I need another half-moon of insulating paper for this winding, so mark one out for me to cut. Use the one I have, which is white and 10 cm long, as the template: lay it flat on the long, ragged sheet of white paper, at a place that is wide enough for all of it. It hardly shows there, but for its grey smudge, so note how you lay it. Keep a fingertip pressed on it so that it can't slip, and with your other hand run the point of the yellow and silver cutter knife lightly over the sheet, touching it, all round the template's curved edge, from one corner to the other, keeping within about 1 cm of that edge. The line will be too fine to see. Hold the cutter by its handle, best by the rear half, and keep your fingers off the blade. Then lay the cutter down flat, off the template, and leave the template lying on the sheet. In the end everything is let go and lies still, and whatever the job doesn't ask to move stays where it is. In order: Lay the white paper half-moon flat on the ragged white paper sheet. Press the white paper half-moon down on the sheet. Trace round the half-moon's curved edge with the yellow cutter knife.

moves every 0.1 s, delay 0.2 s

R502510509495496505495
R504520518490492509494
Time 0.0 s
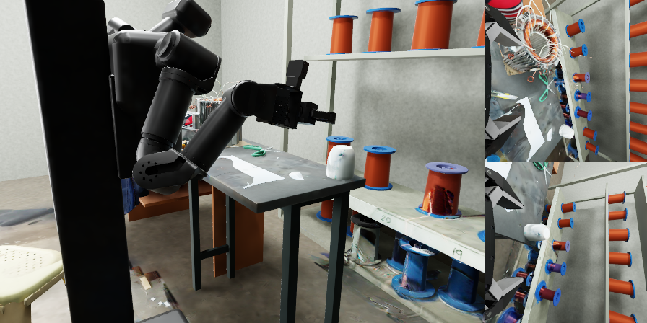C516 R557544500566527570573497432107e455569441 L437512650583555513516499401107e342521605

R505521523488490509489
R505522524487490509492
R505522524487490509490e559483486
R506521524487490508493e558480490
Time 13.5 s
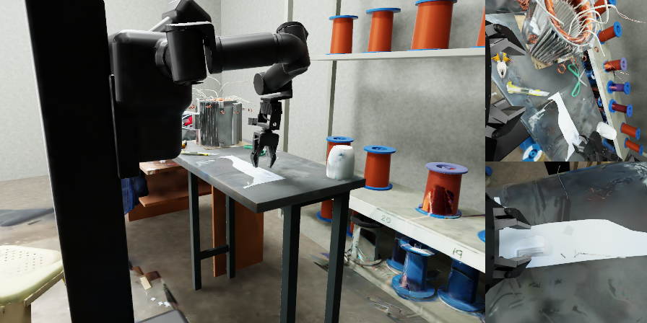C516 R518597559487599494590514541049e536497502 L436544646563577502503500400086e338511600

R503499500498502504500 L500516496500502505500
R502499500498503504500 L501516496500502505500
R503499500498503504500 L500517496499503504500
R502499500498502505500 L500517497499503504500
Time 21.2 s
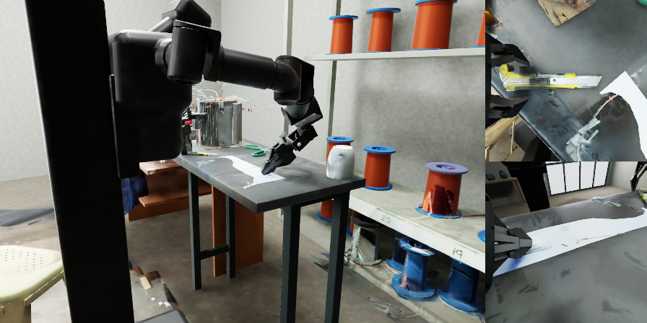C516 R519602559429569491569572509000e532519505 L438604637518598496481500402054e362506632

hold
hold
hold
R500501500
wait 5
R501502500 L500500500500500500460
R501503500 L500500500500500500460
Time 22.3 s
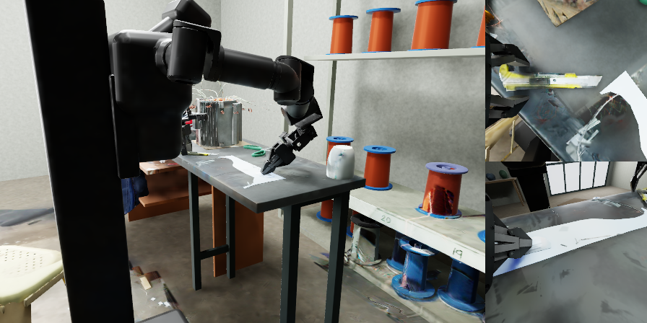C516 R519602559429569491569572509000e532519505 L438604636518598496481499402054e362506632

R500503500 L500500500500500500460
R500502499 L500500500500500500470
R500502499 L500500500500500500470
R500502499 L500500500500500500470
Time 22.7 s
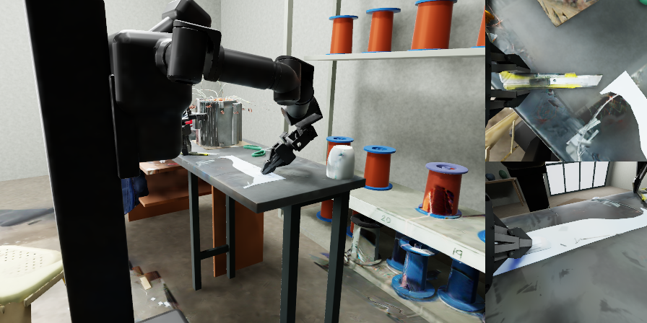C516 R519602560429569491569572509000e532519506 L438604636518598496481499402031e362506632

R500502499
R500502499
R500502499
R500502499
R500502499 L500486500500500502505
R500502499 L500472500499500503500
R500502499 L509468489498499503500
R500502499 L513473479498498504500
R500502499 L515482481500500503500
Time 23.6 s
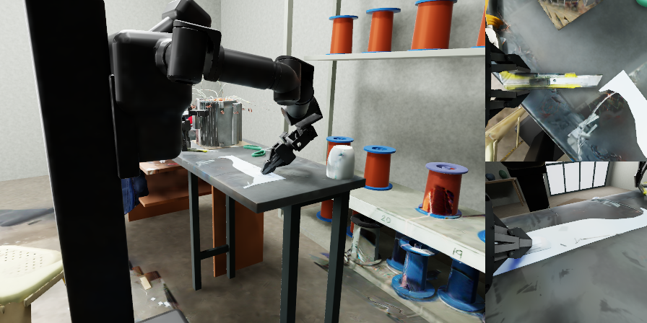C516 R519602560429569491569572509000e532519506 L436598635513599494482497402031e363506633

R500502499 L513490489501501501500
R500502499 L508495490500500502500
R500502499 L506496488
R500502499 L507496488499499502500
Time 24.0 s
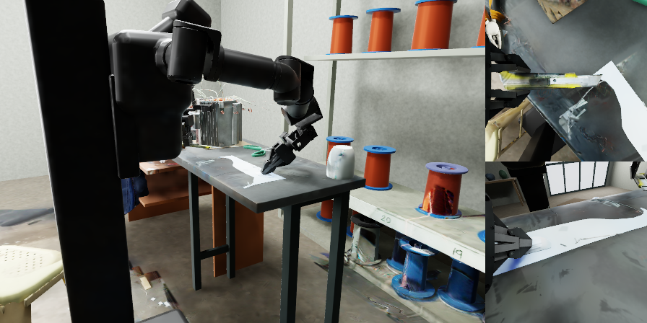C516 R519602560429569491569572509000e532519506 L440592627509599493484494401031e369505637

R500502499 L506496487
R500502499 L506497491499500501500
R500502499 L506498490499499502500
R500502499 L507498489
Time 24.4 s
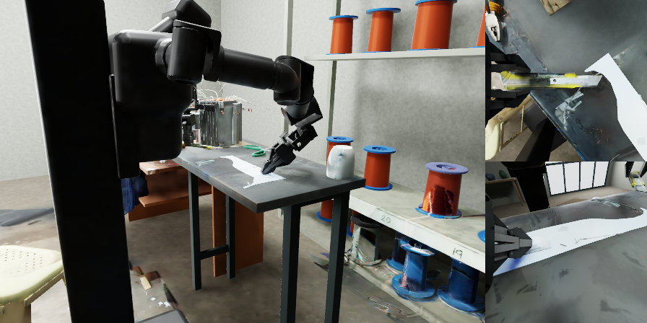C516 R519602560429569491569572509000e532519506 L442590622506599492485493401031e374505640

R500502499 L506498487499500502500
R500502499 L505498486499499502500
R500502499 L506499486499499502500
R500502499 L505499486499499502500
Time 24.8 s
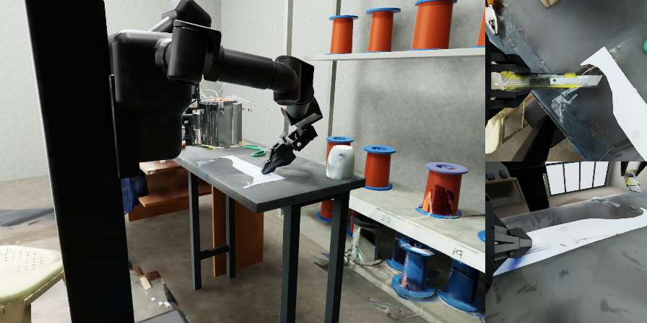C516 R519602560429569491569572509000e532519506 L445589618504600491486492401031e379504642

R500502499 L505499486499499503500
R500502499 L503499490
R500502499 L504500490499500502500
R500502499 L505499488
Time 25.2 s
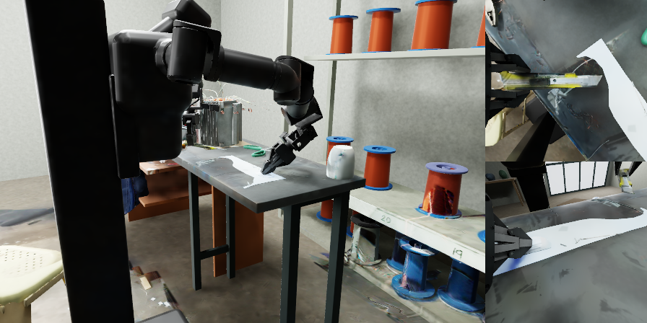C516 R519602560429569491569572509000e532519506 L447588612501600490488490401031e384504644

R500502499 L505499486498499502500
R500502499 L505499485498499502500
R500502499 L505499486499499502500
R500502499 L505499486499500503500
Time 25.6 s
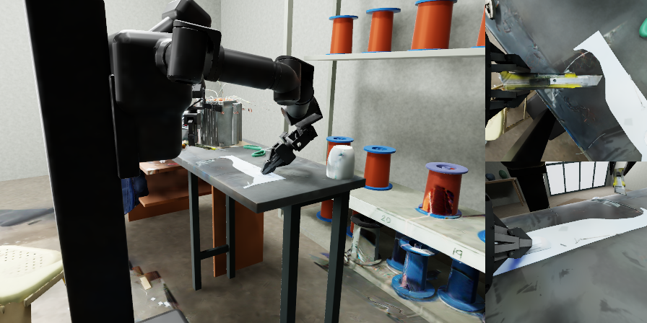C516 R519602560429569491569572509000e532519506 L448587608500599489489489401031e388503645

R500502499 L505499486
R500502499 L505499488499499502500
R500502499 L504499488
R500502499 L504499487499500502500
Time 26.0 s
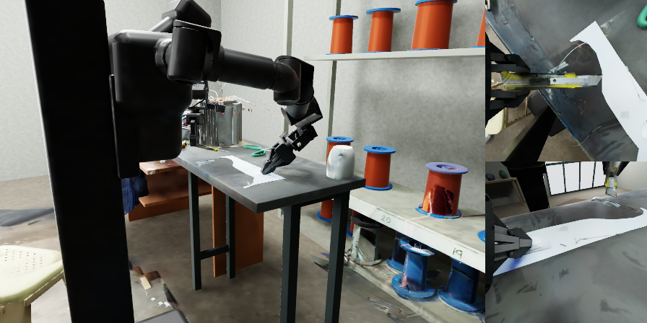C516 R519602560429569491569572509000e532519506 L451586602497599487490487401031e395503647

R500502499 L505499485499500503500
R500502499 L505499485
R500502499 L505499486499499502500
R500502499 L505498486
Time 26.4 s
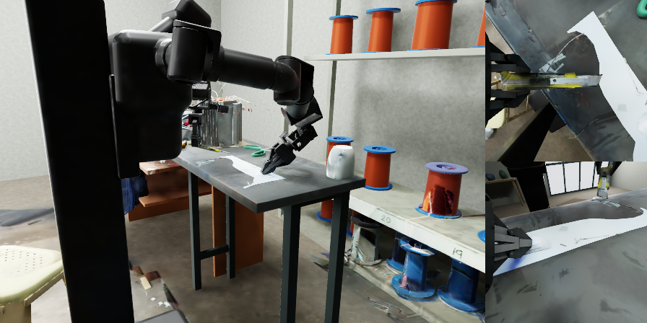C516 R519602560429569491569572509000e532519506 L453585597494599486492486401031e400503647

R500502499 L505498486499500502500
R500502499 L503499488499500502500
R500502499 L504499488499500502500
R500502499 L505499487499499503500
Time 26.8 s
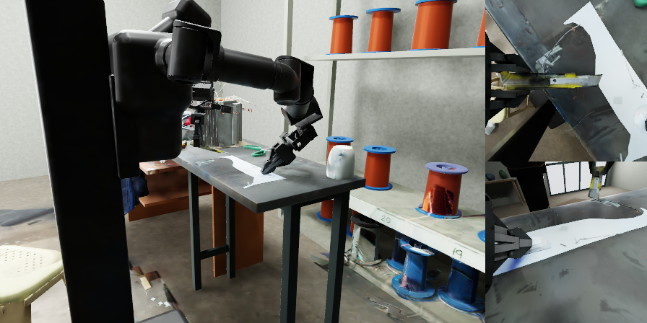C516 R519602560429569491569572509000e532519506 L455585592492599485493484402031e406502648

R500502499 L505499486
R500502499 L505499487499499502500
R500502499 L505499486499500502500
R500502499 L505499486499500503500
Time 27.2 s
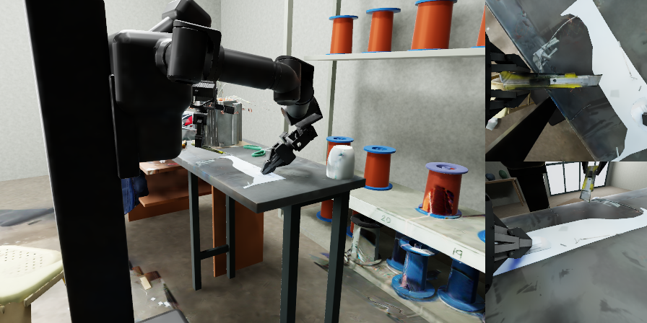C516 R519602560429569491569572509000e532519506 L458584587490598483495483402031e412502647

R500502499 L505499486499499503500
R500502499 L504500492
R500502499 L503500492
R500502499 L505500489499499502500
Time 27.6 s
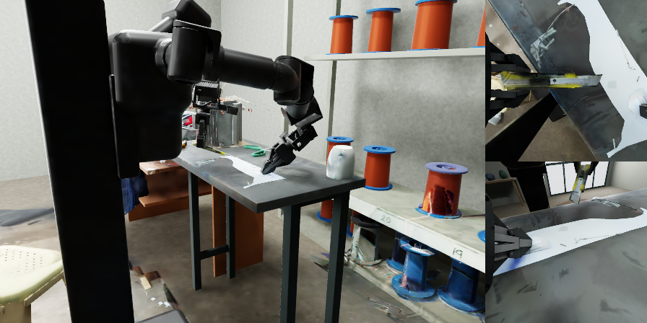C516 R519602560429569491569572509000e532519506 L460583581487597482496481402031e418501647

R500502499 L506499486
R500502499 L507499487499500502500
R500502499 L507498487499500502500
R500502499 L507499487499499502500
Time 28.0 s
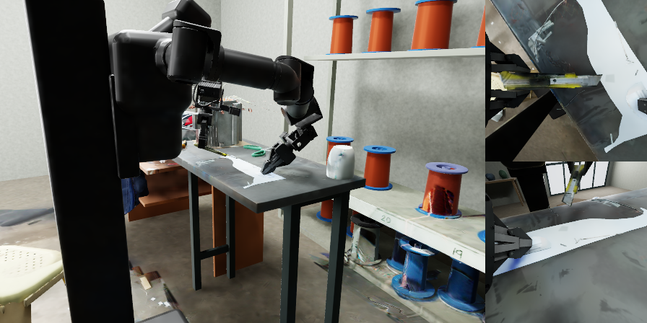C516 R519602560429569491569572509000e532519506 L462583577485597480497480402031e423501646

R500502499 L506499488
R500502499 L506499488499500502500
R500502499 L507499487
R500502499 L508499487499499502500
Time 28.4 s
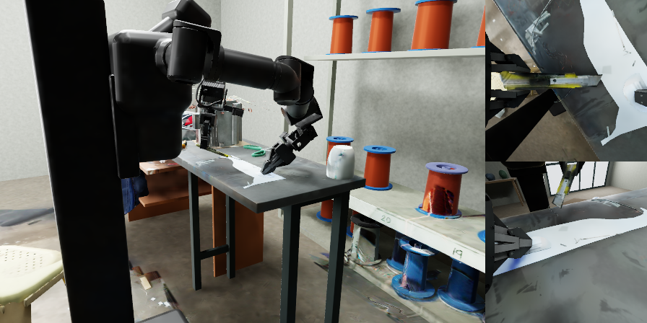C516 R519602560429569491569572509000e532519506 L464582572483596479498478402031e429501644

R500502499 L508499486
R500502499 L508499487499499502500e518494493
R500502499 L507499486e518493492
R500502499 L506499492
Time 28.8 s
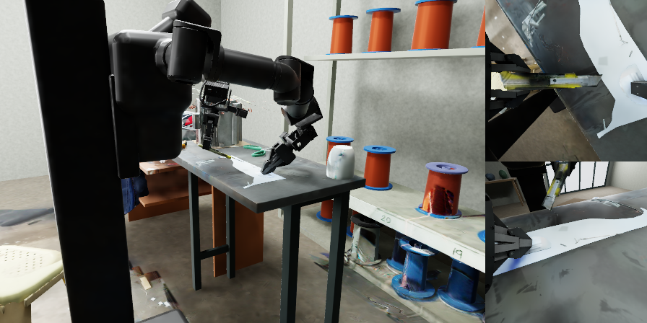C516 R519602560429569491569572509000e532519506 L467581567481595477499476403031e435501642

R500502499 L506499491499500501500
R500502499 L508499489499499502500
R500502499 L509499487
R500502499 L509500487499500502500
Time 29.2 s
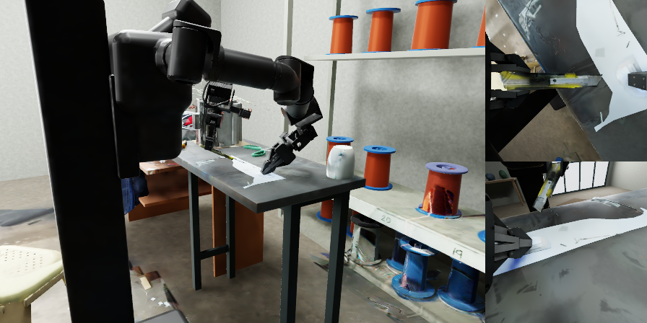C516 R519602560429569491569572509000e532519506 L469581562479595476500475403031e440499640

R500502499 L508500487
R500502499 L508500488499499502500
R500502499 L509500488
R500502499 L510500488
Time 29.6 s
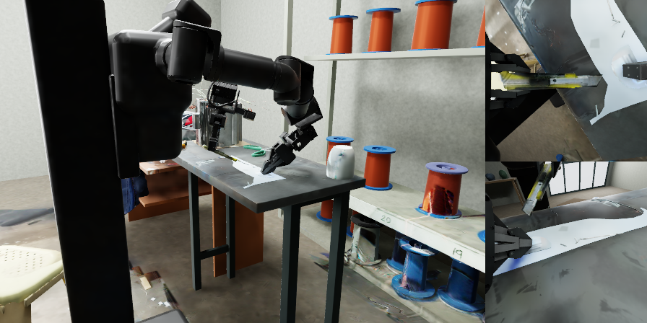C516 R519602560429569491569572509000e532519506 L473581557477594475501474403031e446499637

R500502499 L510500487499500501500
R500502499 L510501488
R500502499 L510501488499500502500
R500502499 L507500490
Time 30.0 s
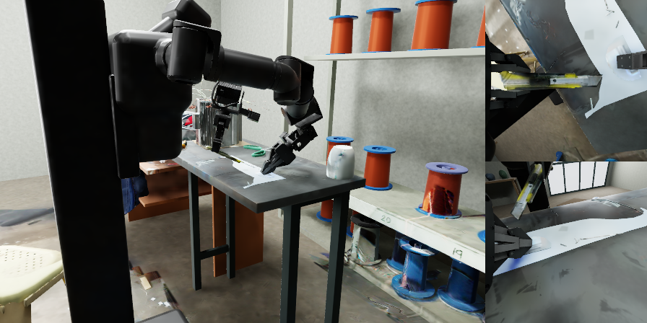C516 R519602560429569491569572509000e532519506 L477581553476594474502474404031e451500634

R500502499 L509501492
R500502499 L511501492499499501500
R500502499 L512501491
R500502499 L512501492
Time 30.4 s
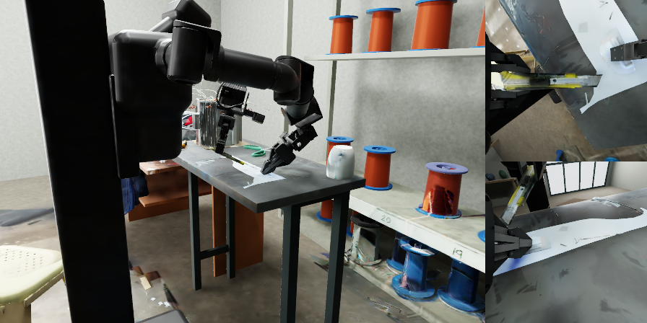C516 R519602560429569491569572509000e532519506 L480581549475593473503473404031e455501630

R500502499 L511501492499500501500
R500502499 L512502495
R500502499 L513502498
R500502499 L513502500499500501500e499530499
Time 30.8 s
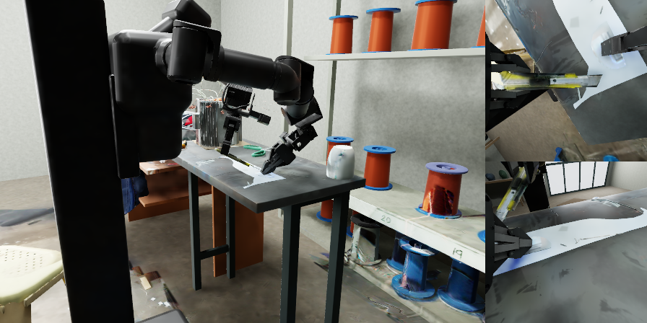C516 R519602560429569491569572509000e532519506 L484581547474593472503472404031e459502628

R500502499 L511502500e496537500
R500502499 L508503497497498502500
R500502499 L507502500
R500502499 L507501502e498517498
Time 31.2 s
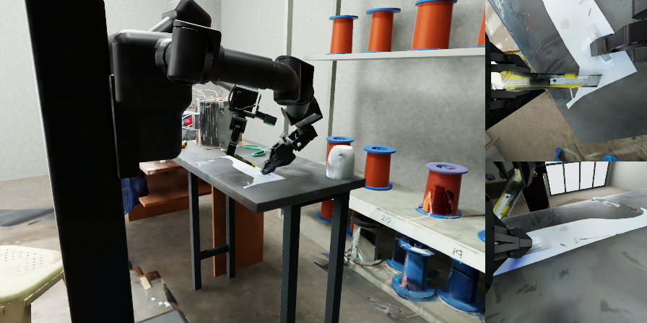C516 R519602560429569491569572509000e532519506 L490582547474592472503472404031e459511626

R500502499 L506501502e498516498
R500502499 L505502500
R500502499 L505502502
R500502499 L505501502
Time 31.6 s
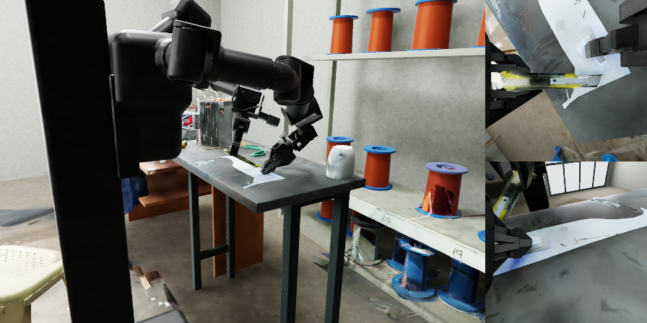C516 R519602560429569491569572509000e532519506 L492583548474592471504471404031e459516626

R500502499 L504500502
R500502499 L504500502
R500502499 L503500501
R500502499 L502502500
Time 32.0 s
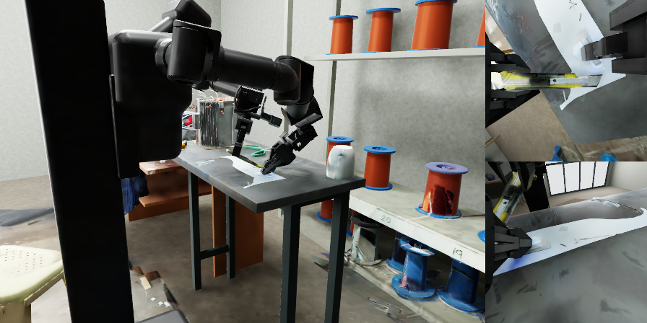C516 R519602560429569491569572509000e532519506 L494583549474592471504471404031e459517625

R500502499 L502503500
R500502499 L503503501e505492497
R500502499 L503503501e506489497
R500502499 L504503504
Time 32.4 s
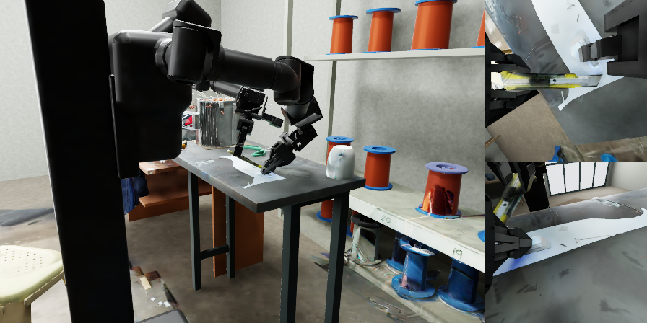C516 R519602560429569491569572509000e532519506 L495584549473592470504470405031e460518624

R500502499 L504504504
R500502499 L503504503
R500502499 L502503501
R500502499 L500502500e504495498
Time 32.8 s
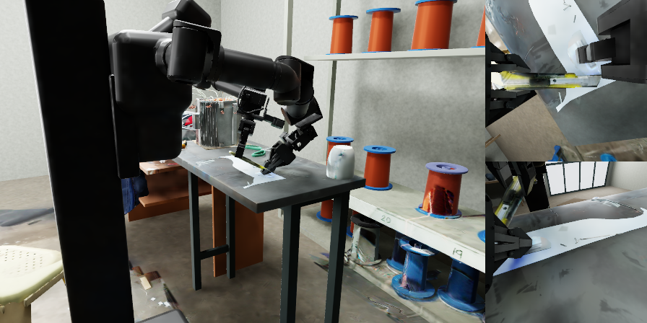C516 R519602560429569491569572509000e532519506 L497585550473592470504471405031e461516624

R500502499 Le503495498
R500502499 L500501502
R500502499
R500502499
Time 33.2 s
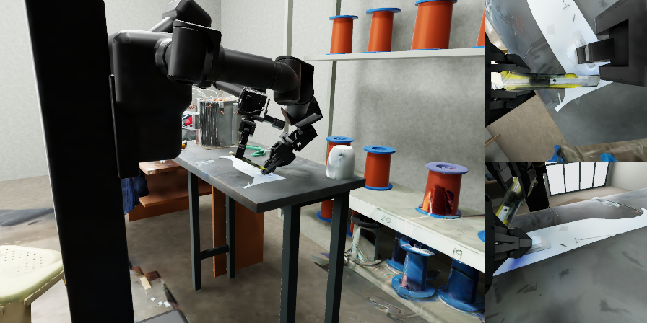C516 R519602560429569491569572509000e532519506 L497585550473592470504470405031e462515623

R500502499
R500502499
R500502499
R500502499
R500502499 L501500502500502501500
R500502499 L501501504500504501500
R500502499 L502501504500504501500
R500502499 L501502504500504500500
R500502499 L501502504500504500500
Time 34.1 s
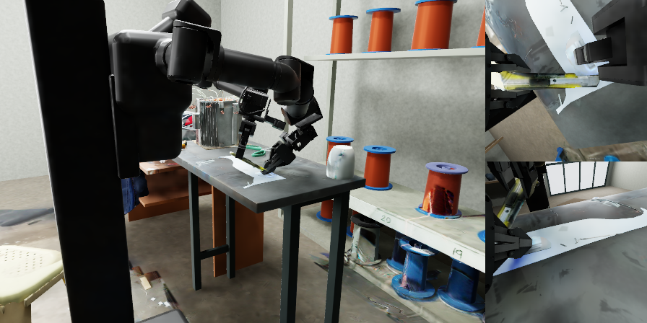C516 R519602560429569491569572509000e532519506 L497586551471592472501471404031e463515622

R500502499 L501501503e505493496
R500502499 L500502500e504494496
R500502499 L501503501
R500502499 L500503500
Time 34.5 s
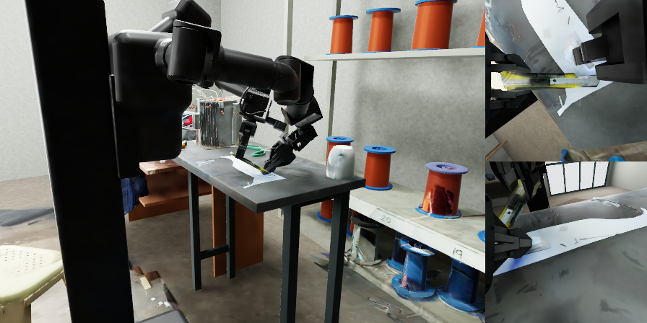C516 R519602560429569491569572509000e532519506 L497586552470591472497470405031e464514621

R500502499 L499504499
R500502499 L498504498
R500502499 L498504498
R500502499 L498503498
